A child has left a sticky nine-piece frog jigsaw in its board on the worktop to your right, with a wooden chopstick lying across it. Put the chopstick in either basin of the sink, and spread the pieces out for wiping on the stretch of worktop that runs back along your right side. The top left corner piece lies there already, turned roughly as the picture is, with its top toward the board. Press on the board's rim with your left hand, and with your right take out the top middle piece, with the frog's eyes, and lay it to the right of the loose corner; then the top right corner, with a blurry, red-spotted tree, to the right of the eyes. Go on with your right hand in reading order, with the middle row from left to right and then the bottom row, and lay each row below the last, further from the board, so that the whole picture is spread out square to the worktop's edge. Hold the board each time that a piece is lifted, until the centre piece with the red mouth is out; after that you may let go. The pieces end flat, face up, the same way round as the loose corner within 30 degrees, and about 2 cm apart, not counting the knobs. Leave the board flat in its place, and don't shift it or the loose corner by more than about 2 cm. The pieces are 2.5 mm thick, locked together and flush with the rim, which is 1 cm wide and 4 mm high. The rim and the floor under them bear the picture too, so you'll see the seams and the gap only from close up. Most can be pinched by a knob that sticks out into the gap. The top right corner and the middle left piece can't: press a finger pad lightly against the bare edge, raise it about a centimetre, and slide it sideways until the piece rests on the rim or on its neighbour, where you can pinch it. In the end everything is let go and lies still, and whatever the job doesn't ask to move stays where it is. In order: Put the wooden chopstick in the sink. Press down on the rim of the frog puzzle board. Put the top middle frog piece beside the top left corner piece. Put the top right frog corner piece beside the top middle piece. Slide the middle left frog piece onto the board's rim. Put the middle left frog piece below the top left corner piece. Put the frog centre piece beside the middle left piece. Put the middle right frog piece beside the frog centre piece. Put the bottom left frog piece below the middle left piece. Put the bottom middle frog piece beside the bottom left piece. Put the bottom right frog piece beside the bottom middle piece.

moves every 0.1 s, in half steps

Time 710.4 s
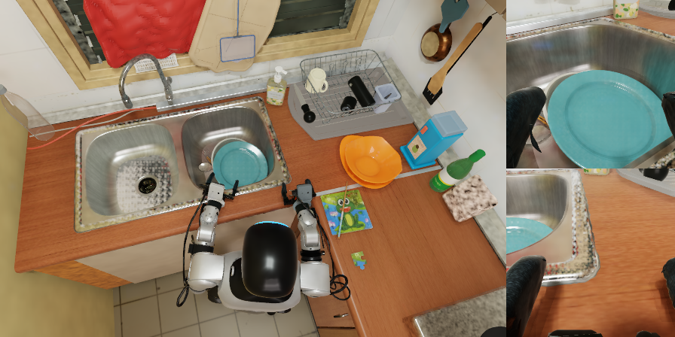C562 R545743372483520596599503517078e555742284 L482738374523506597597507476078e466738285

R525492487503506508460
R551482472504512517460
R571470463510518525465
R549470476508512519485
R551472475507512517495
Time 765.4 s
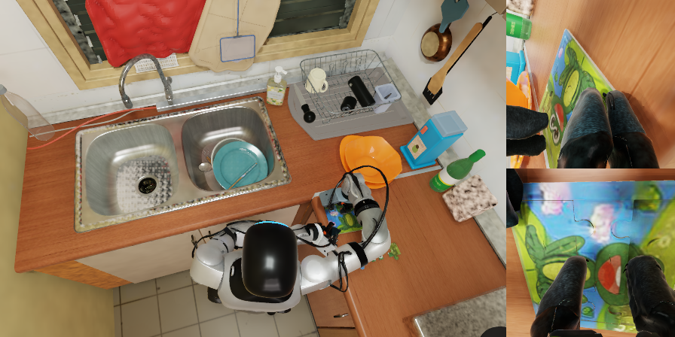C562 R585744345503599488484513598027e586687306 L583747325590541516470584454000e498721316

R492508513504492499500 L453580516490490534500
R493508515504494499500 L453580516490490534500
R493506515503494501500e491494511 L453580516490492534500
R495502511503494501500e494490509 L453580516490492534500
R495498506 L453580516490492534500
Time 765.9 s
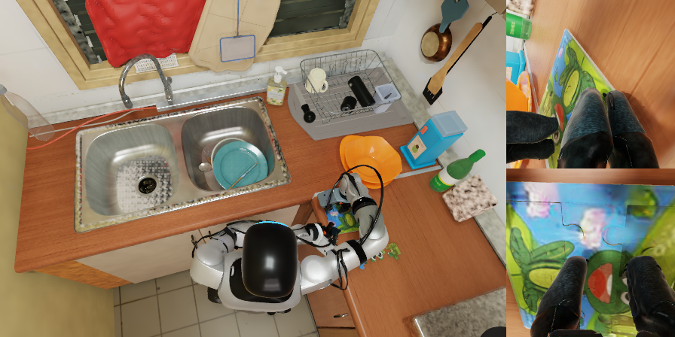C562 R585747347505599488481512597027e585687308 L583747325590541516470584454000e498721316

R493496505 L453580516490490534500
R493492507 L453580516490490534500
R494492509 L453580516490492534500
R496494508 L453580516490492534500
R496494505 L453580516490490534500
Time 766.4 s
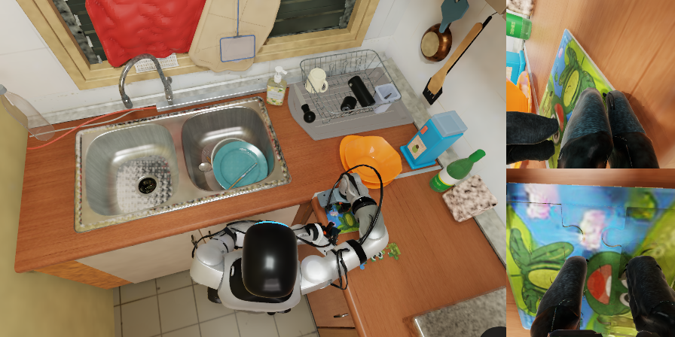C562 R585747347504599488480512597027e585687308 L583747325590541516470584454000e498721316

R498496504 L453580516490490534500
R497498502 L453580516490492534500
L453580516490492534500
L453580516490490534500
L453580516490490534500
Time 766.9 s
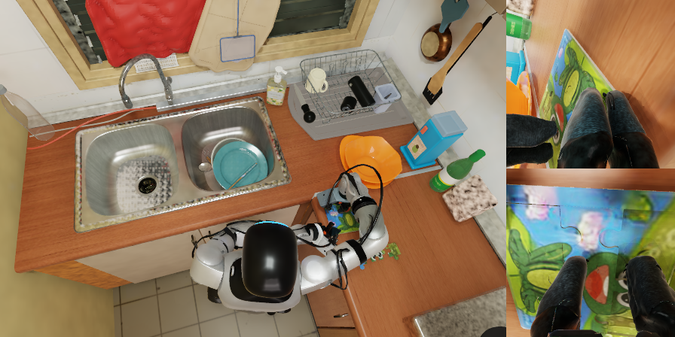C562 R584746347504599489479511597027e585687308 L583747325590541516470584454000e498721316

L453580516490490534500
L453580516490492534500
R501502502 L453580516490492534500
R503506501502502499500 L453580516490492534500
R503510501 L453580516490490534500
R502512499 L453580516490490534500
R504510495 L453580516490492534500
R504508495 L453580516490492534500
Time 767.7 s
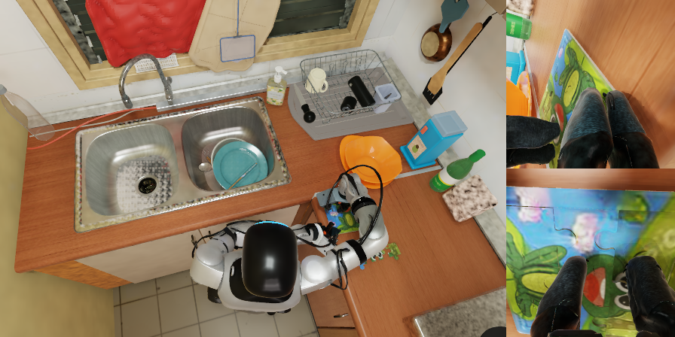C562 R584747348503600491480510598027e585687308 L583747325590541516470584454000e498721316

R504506488 L453580516490490534500
R508504480 L453580516490490534500
R507502483 L453580516490490534500
R506502491 L453580516490492534500
R504500495 L453580516490492534500
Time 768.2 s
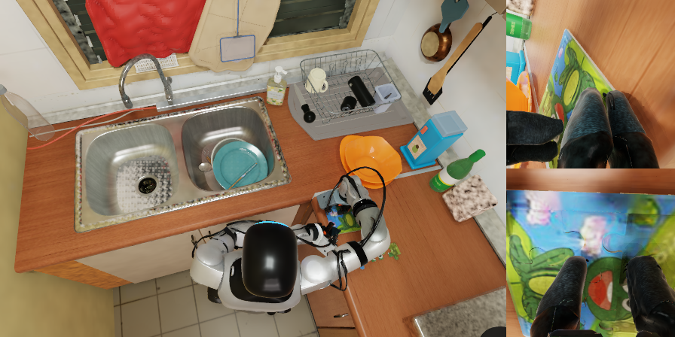C562 R584747346503600491480509598027e586687306 L583747325590541516470584454000e498721316

R507496495 L453580516490492534500
R507494495 L453580516490490534500
R508492494e497486499 L453580516490490534500
R508492494e497486499 L453580516490492534500
R506496491 L453580516490492534500
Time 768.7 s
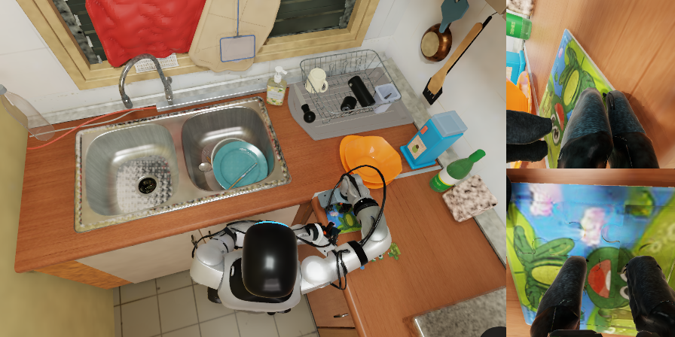C562 R585745346504600491480509598027e586685306 L583747325590541516470584454000e498721316

R508502490 L453580516490492534500
R508500494 L453580516490490534500
R510500498 L453580516490490534500
R512502499 L453580516490492534500
R510502500 L453580516490492534500
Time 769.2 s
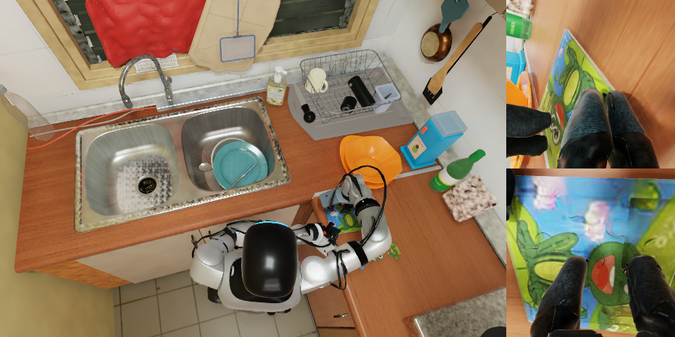C562 R586745346504600491481509598027e586685306 L583747325590541516470584454000e498721316

R504504499 L453580516490490534500
R501506502 L453580516490490534500
R499506506 L453578516490492534500
R500504507 L453580516490492534500
R500502507 L453580516490490534500
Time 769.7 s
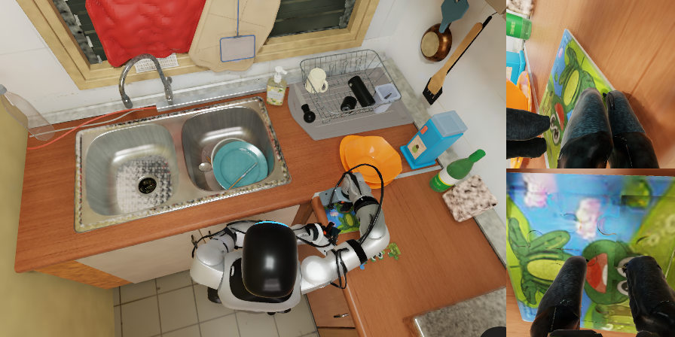C562 R586745348504599491480510598027e585685307 L583747325590541516470584454000e498721316

R507500500503506501494 L453580516490490534500
R511500492508510502494 L453580516490490534500
R515500487511512502500 L453580516490492534500
R512500489511510502500e510488476 L453580516490492534500
R511504492510508500500 L453580516490492534500
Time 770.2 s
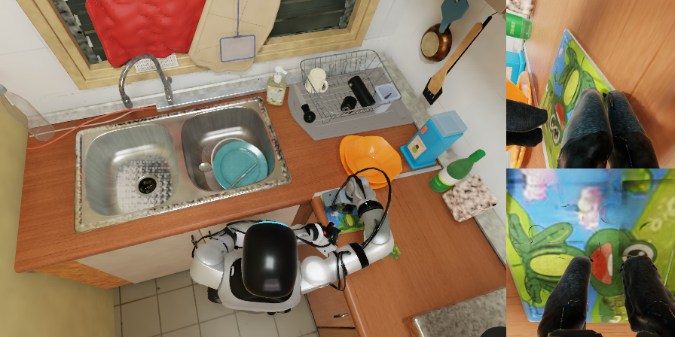C562 R588744347502600498487502599022e587684304 L583747325590541516470584454000e498721316

R513510486508510502500 L453580516490490534500
R513514486504508499500 L453580516490490534500
R507508493 L453580516490490534500
R504506495 L453580516490492534500
R505506494 L453580516490492534500
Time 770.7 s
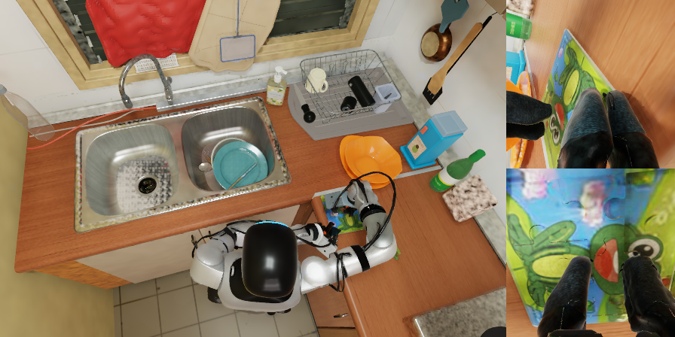C562 R589745346501600502490498600022e588683301 L583747325590541516470584454000e498721316

R504504495 L453580516490492534500
R504504495 L453580516490490534500
R504504495 L453580516490490534500
R502504496 L453580516490490534500
R503502498 L453580516490492534500
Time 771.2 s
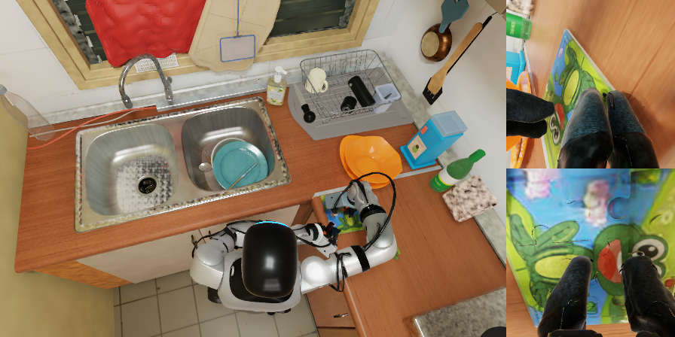C562 R589745345502600501491499600022e588683301 L583747325590541516470584454000e498721316

L453580516490492534500
L453580516490492534500
L453580516490490534500
R491502504493494500506 L453580516490490534500
R480502509486488500506 L453580516490492534500
R472502512482484498500 L453580516490492534500
R471500511483484500500 L453580516490492534500
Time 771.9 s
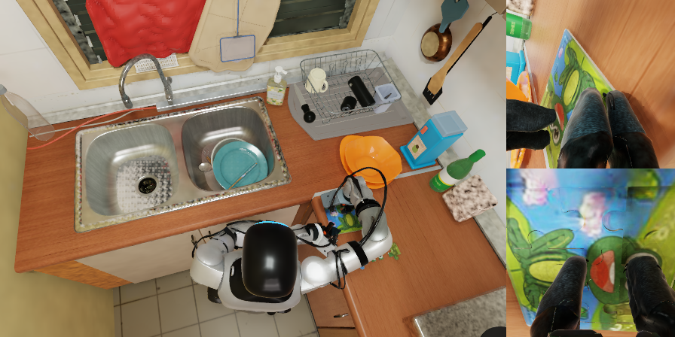C562 R587746347504600493483507598027e586684306 L583747325590541516470584454000e498721316

R479500508488490501500 L453580516490490534500
R486502505494496502500 L453580516490490534500
R492506503 L453580516490492534500
R494508502 L453580516490492534500
R494510502 L453580516490492534500
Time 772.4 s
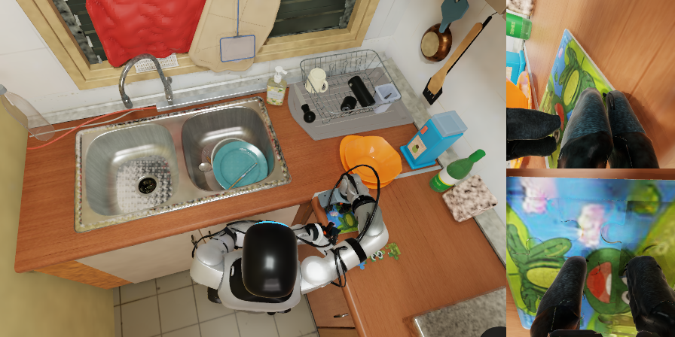C562 R586748347505599489481512597027e584685308 L583747325590541516470584454000e498721316

R494506502 L453580516490490534500
R494502502 L453580516490490534500
R494502495 L453580516490490534500
R495502489 L453580516490492534500
R495502486 L453580516490492534500
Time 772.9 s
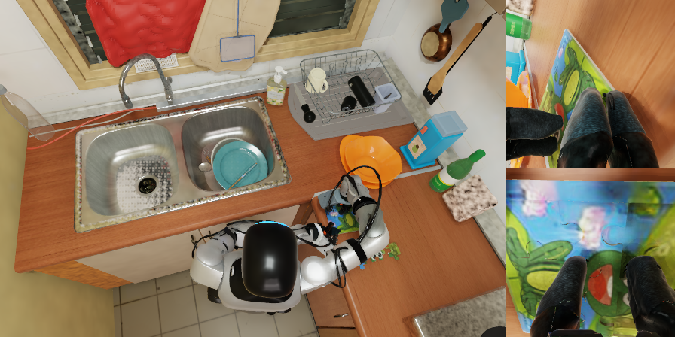C562 R585748346504599491482510598027e585685308 L583747325590541516470584454000e498721316

R496502491 L453580516490492534500
R497502492 L453580516490490534500
R498500494 L453580516490490534500
R498500494 L453580516490492534500
R498500494 L453580516490492534500
R498502494 L453580516490490534500
R498500494 L453580516490490534500
R499500496 L453578516490492534500
R499502496 L453580516490492534500
R499502496 L453580516490492534500
L453580516490490534500
R497500502 L453580516490490534500
R495500511 L453578516490492534500
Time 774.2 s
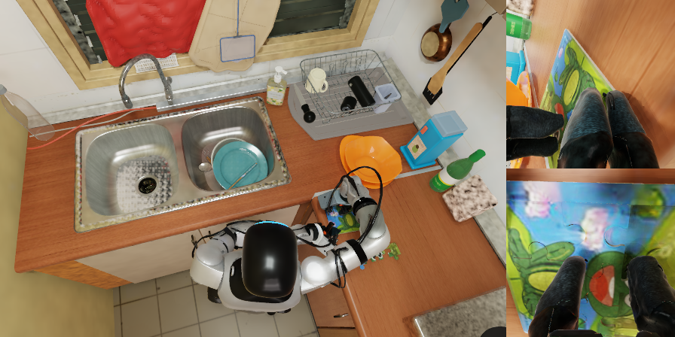C562 R585748346505599490481511598029e585685307 L583747325590541516470584454000e498721316

R492502510 L453580516490492534500
R491502508 L453580516490490534500
R493502507 L453580516490490534500
R492502506 L453580516490492534500
R493502500 L453580516490492534500
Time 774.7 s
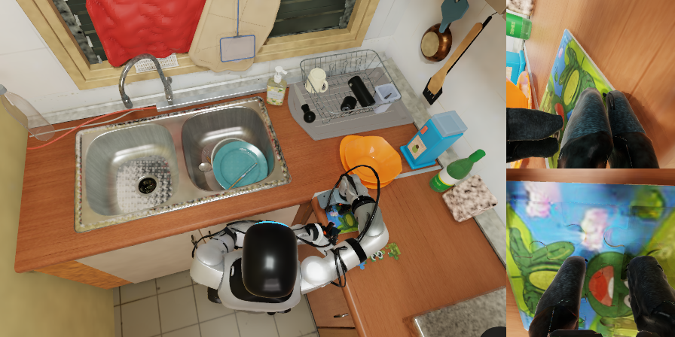C562 R585748346505599488481512597028e584685308 L583747325590541516470584454000e498721316

R497502495 L453580516490492534500
R497502495 L453580516490490534500
R498500497 L453580516490490534500
L453580516490490534500
R501496497 L453580516490492534500
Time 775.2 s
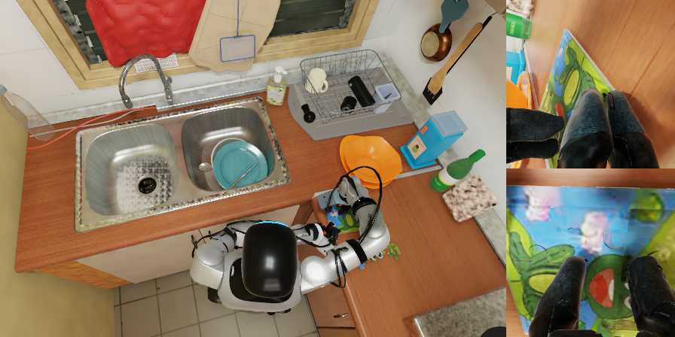C562 R585748346504599490481510598028e585684307 L583747325590541516470584454000e498721316

R501492497 L453580516490492534500
R501490497 L453580516490492534500
R502488496 L453580516490490534500
R502488496 L453580516490492534500
R502488496 L453580516490492534500
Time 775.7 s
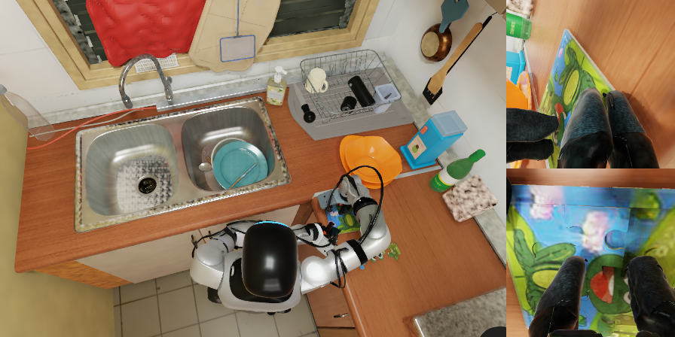C562 R585746346504599491481510598028e585684307 L583747325590541516470584454000e498721316

R502492496 L453580516490492534500
R503496498 L453580516490490534500
R503496498 L453580516490490534500
R502498496 L453580516490492534500
R502498496 L453580516490492534500
R503498498 L453580516490492534500
R503498498 L453580516490490534500
L453580516490490534500
R505498497 L453580516490492534500
R509498499 L453580516490492534500
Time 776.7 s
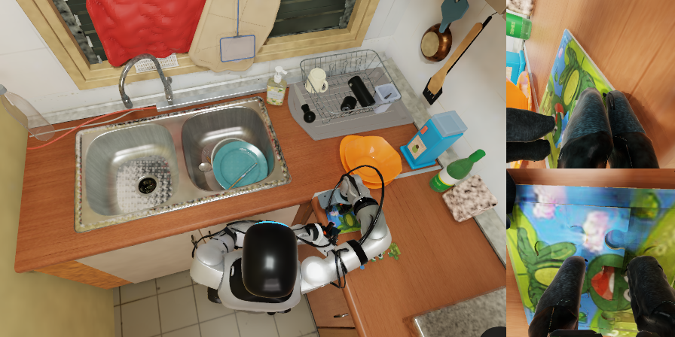C562 R585745346504599491480510597029e585684306 L583747325590541516470584454000e498721316

R510498500 L453580516490492534500
R513500501 L453580516490490534500
R513502501 L453580516490490534500
R511502502 L453580516490490534500
R508502502 L453580516490490534500
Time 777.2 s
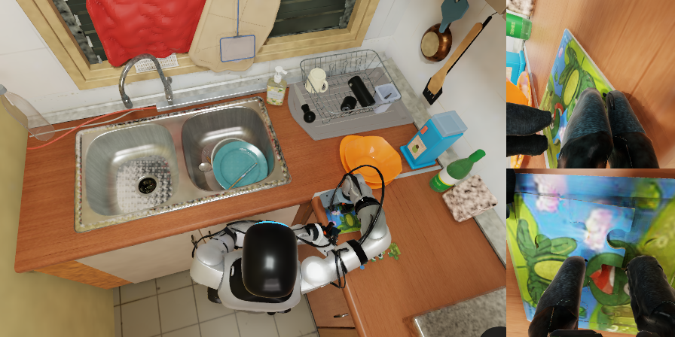C562 R586745346504599490480510597029e585684307 L583747325590541516470584454000e498721316

R506504501 L453580516490490534500
R502504506 L453580516490490534500
R501502512 L453580516490492534500
R499502513 L453580516490492534500
R499498516 L453580516490490534500
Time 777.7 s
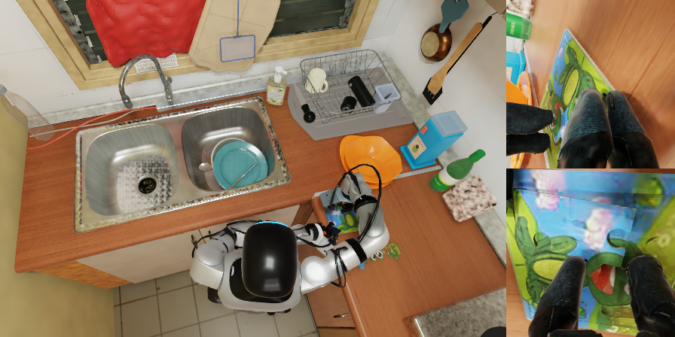C562 R587746346505599488480513597029e584684308 L583747325590541516470584454000e498721316

R502496510511506502494 L453580516490490534500
R507496507517510503494 L453580516490490534500
R510496500519512504495 L453580516490490534500
R512496496516512501500 L453580516490490534500
R514502493513510501500 L453580516490492534500
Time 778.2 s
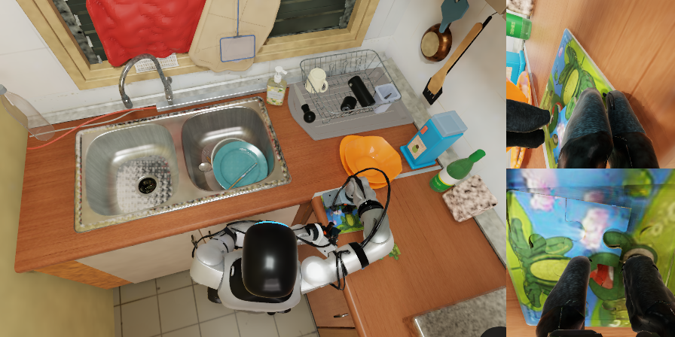C562 R588745347501600498486502599023e586684304 L583747325590541516470584454000e498721316

R516506491510510500500 L453580516490492534500
R514508493506508498500 L451580517490490534500
R510506493501506497500 L451580517490490534500
R508506494 L451580517490490534500
R508506494 L451580517490490534500
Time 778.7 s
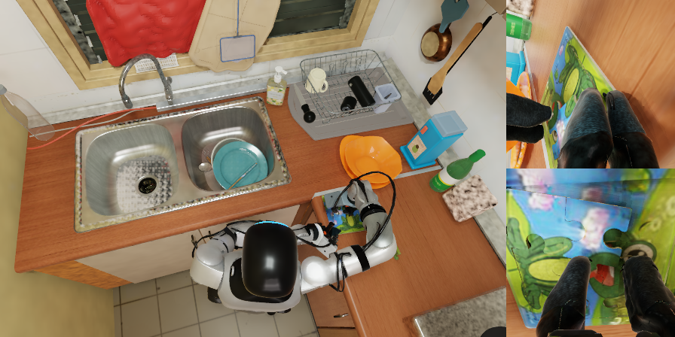C562 R589745346500600503490497599023e588683301 L583747325590541516470584454000e498721316

R508506494 L451580517490490534500
R507506495 L451580517490490534500
R505504494 L451580517490490534500
R504504495 L451580517490490534500
R504504495 L451580517490490534500
R503502501 L451580517490490534500
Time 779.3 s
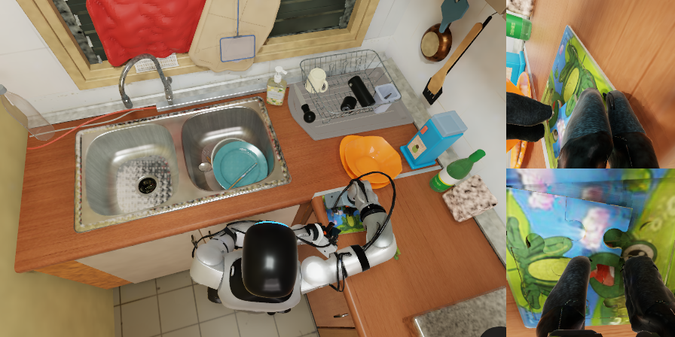C562 R589745346501600502490498599023e588683301 L583747325590541516470584454000e498721316

R500500507 L451580517490490534500
R501498509 L451580517490490534500
R502496510 L451580517490490534500
R502490510 L451580517490490534500
R501486509 L452580519490490534500
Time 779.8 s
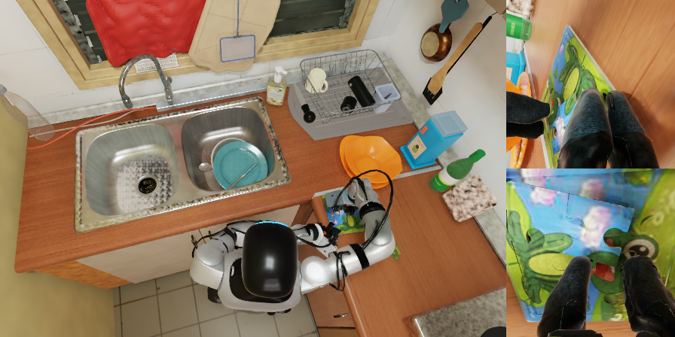C562 R590745346503600499491501600022e587683303 L583747325590541516470584454000e498721316

R502486503 L452580519490490534500
R504486499 L451580517490490534500
R508492497506510501500 L451580517490490534500
R510496493503516501500 L452580519490490534500
R510500490503522501500 L451580517490490534500
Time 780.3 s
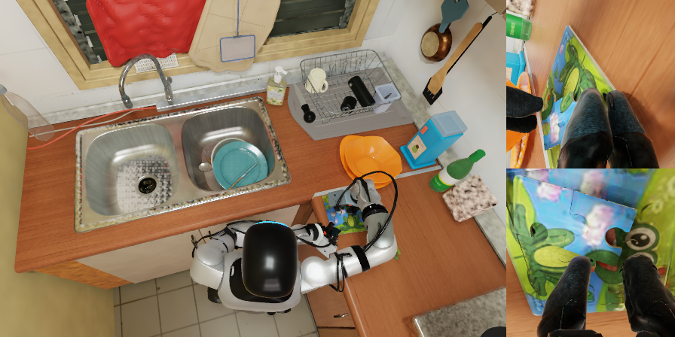C562 R592743346503600502496498600022e588683301 L583747325590541516470584454000e498721316

R511502488501524502500 L451580517490490534500
R505502489498516501500 L451580517490490534500
R500508493498508501500 L452580519490490534500
R498512494 L452580519490490534500
R498512497 L452580519490490534500
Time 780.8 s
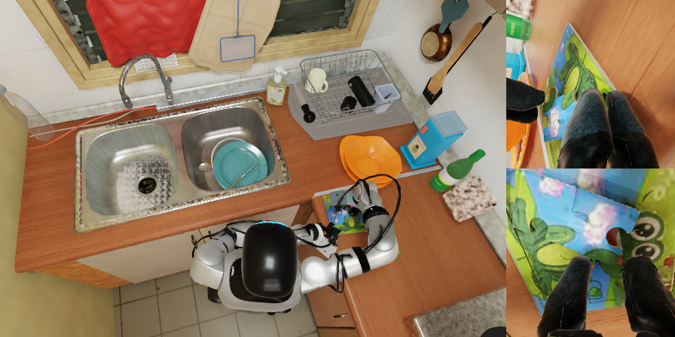C562 R593743345503600503505497600022e588683300 L583747325590541516470584454000e498721316

R498508497 L452580519490490534500
R497506495 L452580519490490534500
R497506495 L452580519490490534500
R497506495 L452580519490490534500
R497504495 L452580519490490534500
R497504495 L452580519490490534500
R497504495 L452580519490490534500
R493504497494500502500 L452580519490490534500
R492504498490500502500 L452580519490490534500
R487504499487500502500 L452580519490490534500
R486504500488500504500 L452580519490490534500
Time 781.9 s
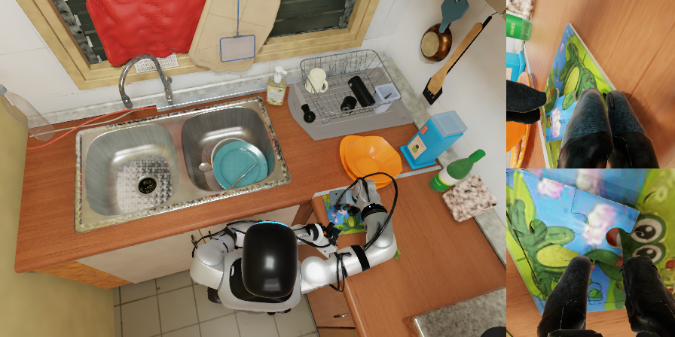C562 R593744345504600499506500600022e587683301 L583747325590541516470584454000e498721316

R481506501488500504500 L452580519490490534500
R483506500488500504500 L452580519490490534500
R483506500488498504500 L452580519490490534500
R484504499488496504500 L452580519490490534500
R484504499492492503500 L452580519490490534500
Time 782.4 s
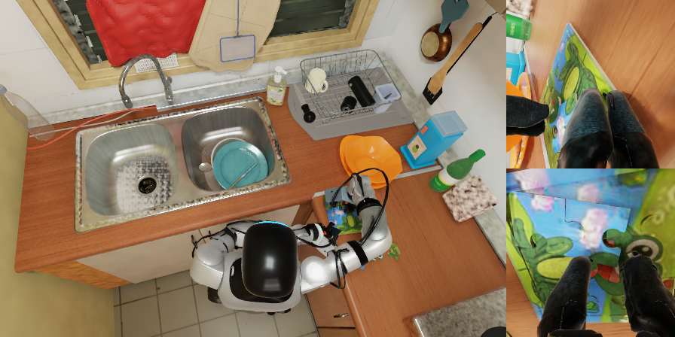C562 R590745346503600492503508600022e585684306 L584747325590541516470584454000e498721316

R486504497495492503500 L452580519490490534500
R488506496497492502500 L452580519490490534500
R486506497498492501500 L452580519490490534500
R488506496498492501500 L452580519490490534500
R492506496497492499500 L452580519490490534500
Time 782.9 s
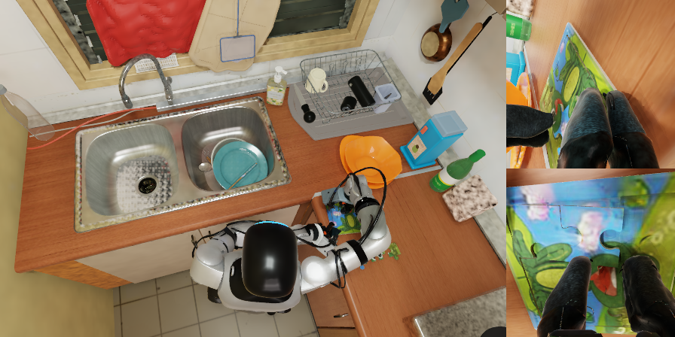C562 R587745346502600490497510599022e585684306 L584747325590541516470584454000e498721316

R496506498497492499500 L452580519490490534500
R499506498499492498500 L452580519490490534500
R502506499499494498500 L452580519490490534500
R503504498 L452580519490490534500
R503502498 L452580519490490534500
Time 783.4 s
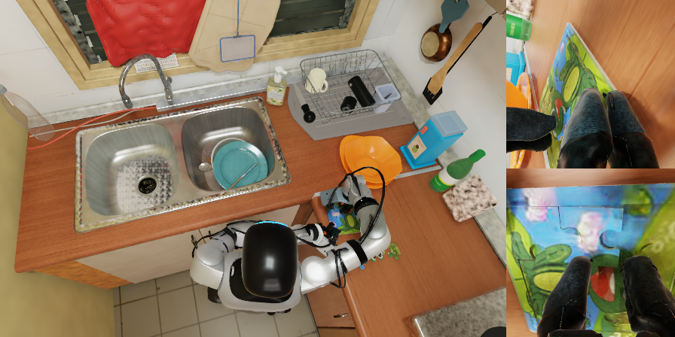C562 R586746346502599490493510599022e585684307 L584747325590541516470584454000e498721316

R504502499 L452580519490490534500
R504502499 L452580519490490534500
R504502499 L452580519490490534500
R503502498 L452580519490490534500
L452580519490490534500
L452580519490490534500
L452580519490490534500
R503500498 L452580519490490534500
R504500499 L452580519490490534500
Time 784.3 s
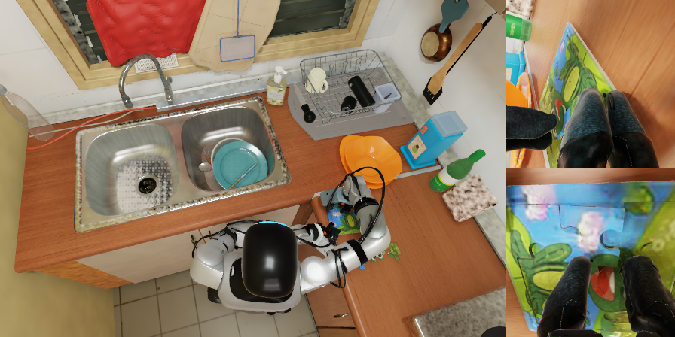C562 R587746346503599490493510599022e585684307 L584747325590541516470584454000e498721316

R503502505 L452580519490490534500
R502500510 L452580519490490534500
R500500514 L452580519490490534500
R498498518 L452580519490490534500
R495494518 L452580519490490534500
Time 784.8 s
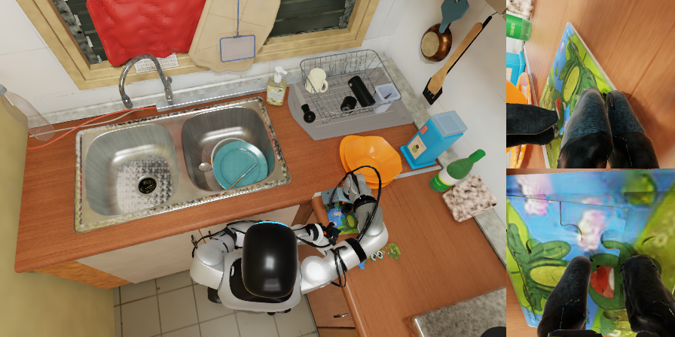C562 R588747346504599487493514599022e584685309 L584747325590541516470584454000e498721316

R493488517505500504500 L452580519490490534500
R491482516508500504500 L452580519490490534500
R491476516508500504500 L452580519490490534500
R498480508518500505500 L452580519490490534500
R504486502525500505500 L452580519490490534500
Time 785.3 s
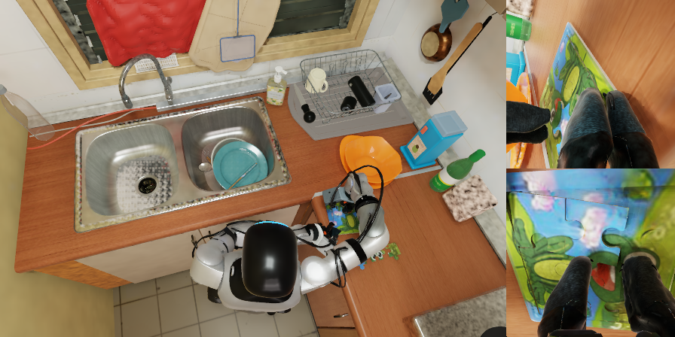C562 R589745346503599490494510599022e585684307 L584747325590541516470584454000e498721316

R507492500529500504500 L452580519490490534500
R503496498520498501500 L452580519490490534500
R504498495510498500500 L452580519490490534500
R504500492 L452580519490490534500
R508502490 L452580519490490534500
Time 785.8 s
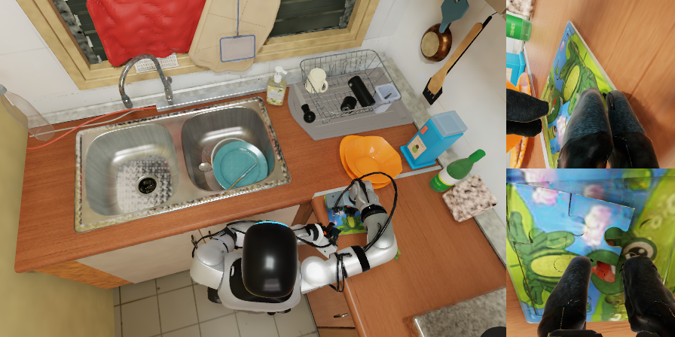C562 R590744345502600502494498600022e588683301 L584747325590541516470584454000e498721316

R506504491 L450580520490490534500
R503508493 L450580520490490534500
R501508494 L450580520490490534500
R498506494 L450580520490490534500
R498504494 L450580520490490534500
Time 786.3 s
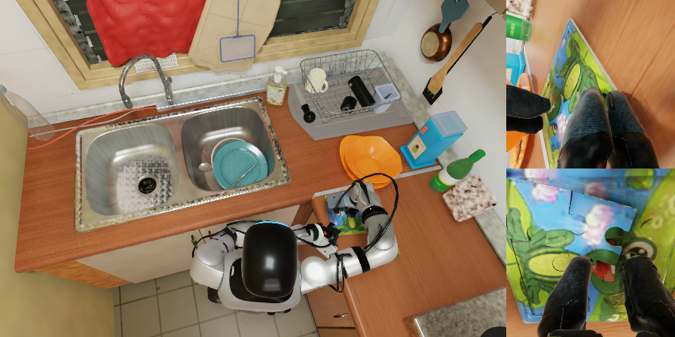C562 R591744345502600503494497600022e588683300 L584747325590541516470584454000e498721316

R498504494 L450580520490490534500
R498504494 L450580520490490534500
R498504494 L450580520490490534500
R498504494 L450580520490490534500
R498504494 L450580520490490534500
R500506500 L450580520490490534500
R501506504 L450580520490490534500
R499510506 L450580520490490534500
R499512506 L450580520490490534500
R496512505507502503500 L450580520490490534500
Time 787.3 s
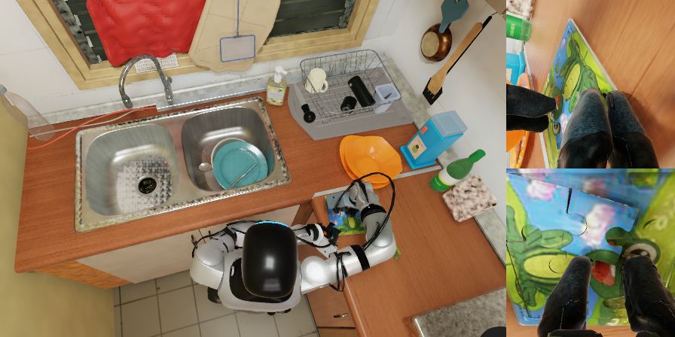C562 R592746345503600501493499600022e588684301 L584747325590541516470584454000e498721316

R495510503515502504500 L450580520490490534500
R495510503519500504500 L450580520490490534500
R495510503518498502500 L450580520490490534500
R495510506513498501500 L450580520490490534500
R495510506506498501500 L450580520490490534500
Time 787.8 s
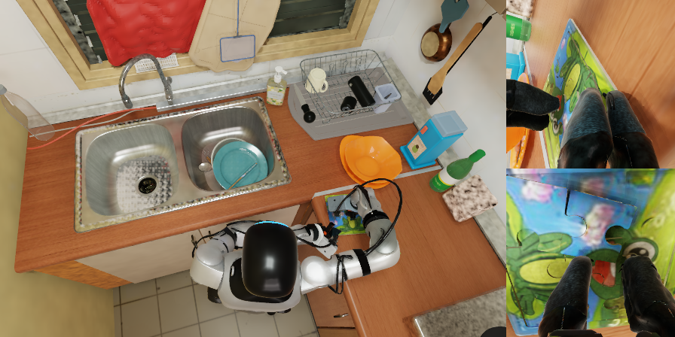C562 R592747345501599511495489599021e589684297 L584747325590541516470584454000e498721316

R495510506 L450580520490490534500
R495510506 L450580520490490534500
R493510507503498501506 L450580520490490534500
R494510509504498502506 L450580520490490534500
R495510506503498501506 L450580520490490534500
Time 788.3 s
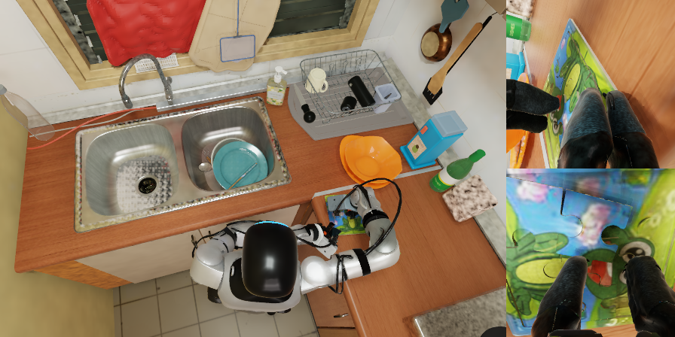C562 R592747346502599512495489599027e589684298 L584747325590541516469584454000e498721316

R493510505 L450580520490490534500
R495502503 L450580520490490534500
R495496503 L450578520490490534500
R494488502494500502500 L450578520490490534500
R493482505488498501500 L450580520490490534500
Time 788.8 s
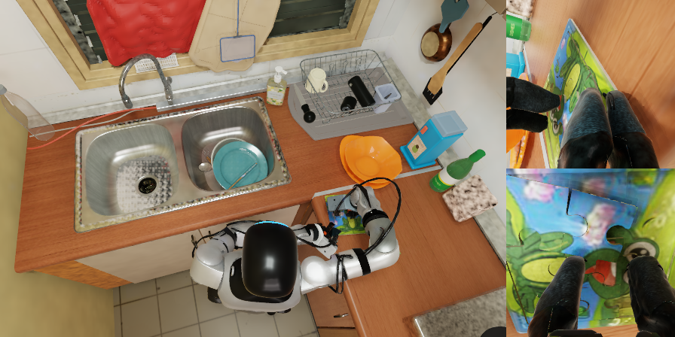C562 R592747345502600507494493600029e589684298 L584747325590541516469584454000e498721316

R495484511 L450580520490490534500
R493486517 L450580520490490534500
R493488517508500504500 L450580520490490534500
R491488518509500503500 L450580520490490534500
R491490518509500503500 L450580520490490534500
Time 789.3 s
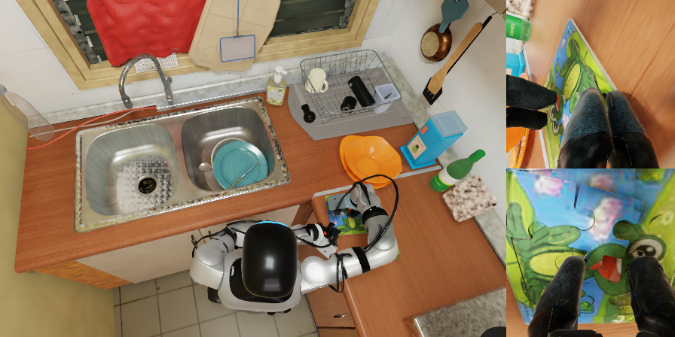C562 R592746344503600503494498600029e588684300 L584747325590541516470584454000e498721316

R489490520509498503500 L450580520490490534500
R491492516507500503500 L450580520490490534500
R495494511 L450580520490490534500
R497496507 L450580520490490534500
R499498503 L450580520490490534500
